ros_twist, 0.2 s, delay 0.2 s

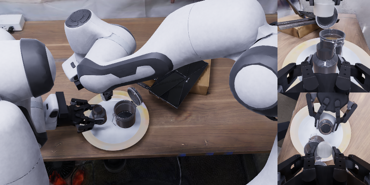R 459 133 177, 4 -10 -99, 89 46 -1, 34. L 445 169 61, 25 -89 -37, -96 -27 1, 48. Camera -119 50 970, 58 -3 -81, -5 -100 0

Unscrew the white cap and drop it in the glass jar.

right_twist: {linear: {x: -0.023, y: -0.047, z: -0.039}, angular: {x: -0.09, y: -0.06, z: 0.10}}
right_gripper: {position: 0.000}
left_twist: {linear: {x: 0.004, y: 0.001, z: -0.017}, angular: {x: 0.00, y: 0.00, z: 0.00}}
left_gripper: {position: 0.009}
